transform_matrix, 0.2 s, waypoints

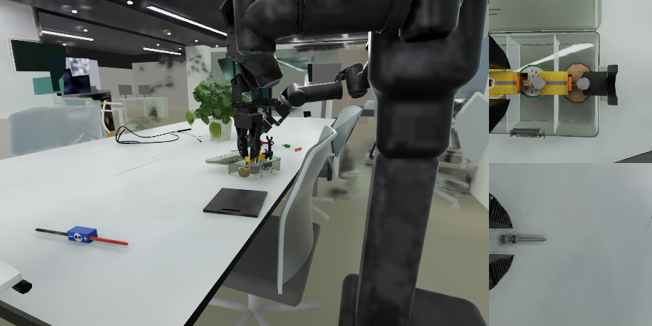R 570 -321 33, 57 43 -71, 60 -80 0, 27. L 421 11 70, -2 -2 -100, -94 35 1, 32. Camera 89 833 297, 38 -89 -28, -92 -39 -1
right matrix: 0.566 0.600 0.566 0.570 0.421 -0.800 0.427 -0.321 0.709 -0.003 -0.705 0.033; gripper: 0.027
left matrix: -0.346 -0.938 -0.017 0.421 -0.938 0.346 -0.023 0.011 0.028 0.008 -1.000 0.070; gripper: 0.032

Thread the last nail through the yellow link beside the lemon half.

right matrix: 0.566 0.600 0.565 0.570 0.421 -0.800 0.427 -0.321 0.708 -0.003 -0.706 0.033
left matrix: -0.345 -0.939 -0.013 0.423 -0.938 0.345 -0.028 0.011 0.030 0.002 -1.000 0.092
